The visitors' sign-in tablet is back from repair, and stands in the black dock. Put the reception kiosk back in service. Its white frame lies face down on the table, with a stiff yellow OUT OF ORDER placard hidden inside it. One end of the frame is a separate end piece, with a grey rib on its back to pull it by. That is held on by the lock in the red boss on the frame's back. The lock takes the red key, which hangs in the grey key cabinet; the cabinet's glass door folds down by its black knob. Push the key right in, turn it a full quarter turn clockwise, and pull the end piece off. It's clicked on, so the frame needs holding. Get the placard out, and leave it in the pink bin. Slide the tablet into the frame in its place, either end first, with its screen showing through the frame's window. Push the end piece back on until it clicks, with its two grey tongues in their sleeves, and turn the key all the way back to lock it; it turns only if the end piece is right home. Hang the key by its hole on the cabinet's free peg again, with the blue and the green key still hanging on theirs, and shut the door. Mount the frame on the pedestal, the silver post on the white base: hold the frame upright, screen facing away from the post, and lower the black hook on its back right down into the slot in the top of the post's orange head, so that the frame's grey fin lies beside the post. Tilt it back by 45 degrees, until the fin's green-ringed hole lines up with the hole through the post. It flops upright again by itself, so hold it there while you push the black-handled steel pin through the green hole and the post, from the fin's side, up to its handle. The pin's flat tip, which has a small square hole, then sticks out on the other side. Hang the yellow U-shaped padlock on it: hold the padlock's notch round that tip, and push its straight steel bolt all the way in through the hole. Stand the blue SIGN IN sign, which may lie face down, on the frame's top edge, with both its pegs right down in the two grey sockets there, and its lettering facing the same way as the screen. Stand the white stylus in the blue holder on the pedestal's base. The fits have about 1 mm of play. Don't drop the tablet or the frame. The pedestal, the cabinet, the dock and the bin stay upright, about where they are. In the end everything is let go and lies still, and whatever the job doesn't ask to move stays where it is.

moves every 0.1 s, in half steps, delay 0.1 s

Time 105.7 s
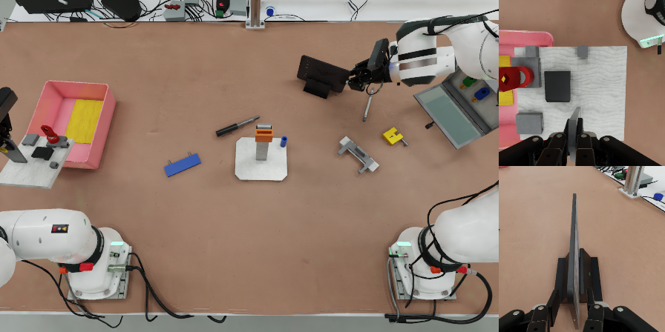C569 R587733431430564531541500591036e638608329 L328697342500597477493477403008e368595249

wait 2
L526492498504506500492
L556484496508512498492
L582474492512516498492
L576476492512514496492
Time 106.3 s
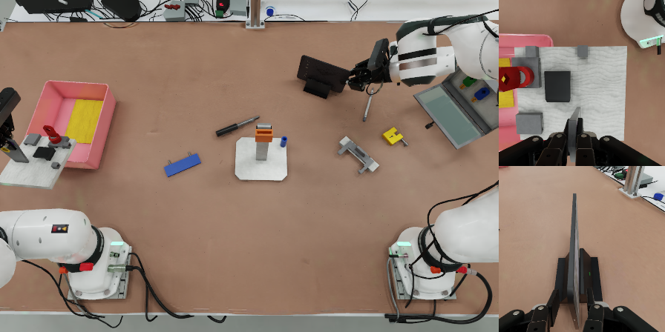C569 R587733431430564531541500591036e638608329 L332696341498597477489477403008e368596246

L588474490516514494492
L596474490518516492492
L610472490518518490492
L594478494516514488492
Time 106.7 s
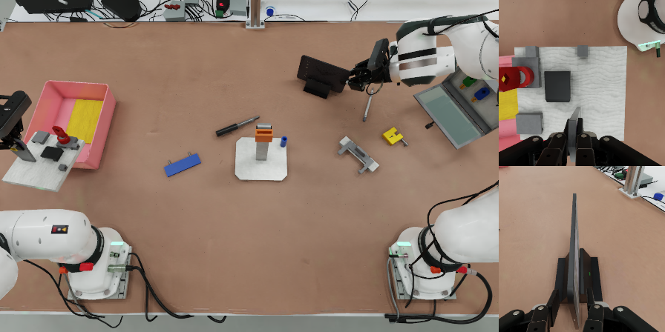C569 R587733431430564531541500591036e638608329 L342692340495598483482483403008e369601236

L598476494516514488492
L602476494516516486492
L612474494516518486492
L596478496512514488492
